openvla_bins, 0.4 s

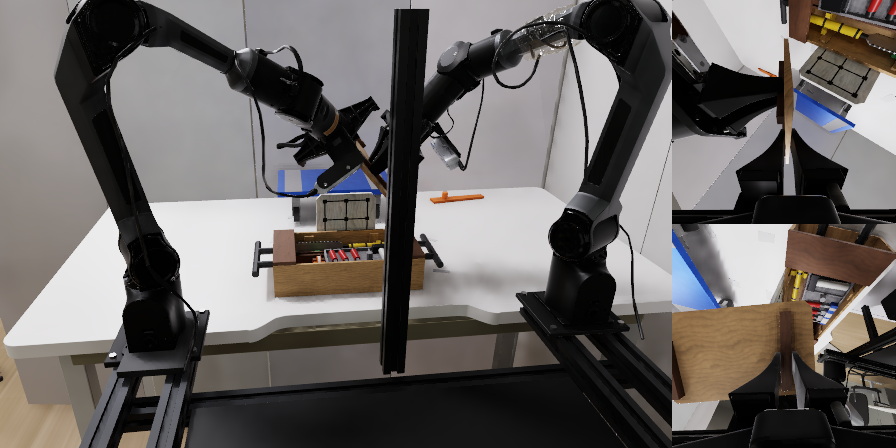R 72 -106 908, -62 69 37, 22 61 -76, 14. L 25 -142 901, 35 14 92, -80 56 22, 6. Camera 475, 0 -92 -40

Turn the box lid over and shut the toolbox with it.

128 128 128 128 127 128 0 128 130 127 128 129 129 48
